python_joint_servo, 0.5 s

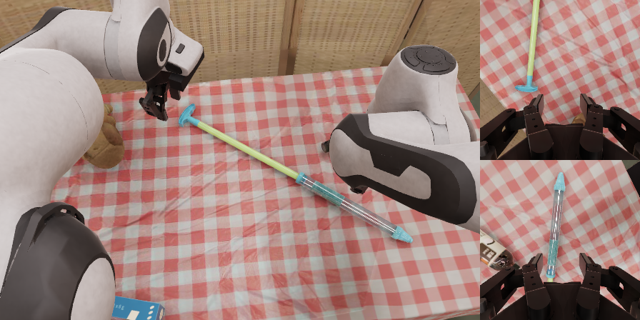R joints -8 -6 5 -143 0 137 77, 459 -275 193, -1 -1 -100, -82 57 0, 52. L joints -7 27 -6 -93 3 121 61, 667 103 226, 2 -1 -100, -86 51 -2, 52. Camera 131 19 891, 49 -7 -87, -13 -99 0
right.servo_j([-0.133, -0.097, 0.080, -2.493, 0.000, 2.393, 1.336])
right.gripper.move(0.052)
left.servo_j([-0.125, 0.468, -0.108, -1.623, 0.048, 2.108, 1.072])
left.gripper.move(0.052)

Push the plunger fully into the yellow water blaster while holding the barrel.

right.servo_j([-0.134, 0.049, 0.082, -2.459, -0.012, 2.508, 1.422])
left.servo_j([-0.161, 0.797, -0.112, -1.173, 0.088, 1.966, 1.165])
